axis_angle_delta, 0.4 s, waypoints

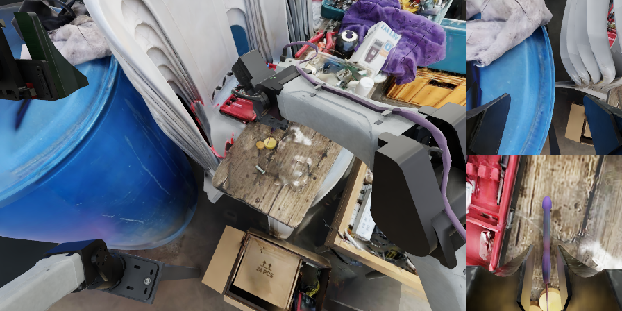R 438 15 19, 60 -12 -79, -22 -98 -2, 26. L 276 364 305, 82 1 -57, 2 -100 0, 87. Camera 62 0 558, 42 18 -89, 20 -97 -10

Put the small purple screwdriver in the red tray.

right position: -0.1 -0.1 -0.1; rotation: -0.96 0.10 -0.28 0.2; gripper: 0.0
left position: 0.0 0.0 0.0; rotation: 0.05 -0.81 -0.59 0.1
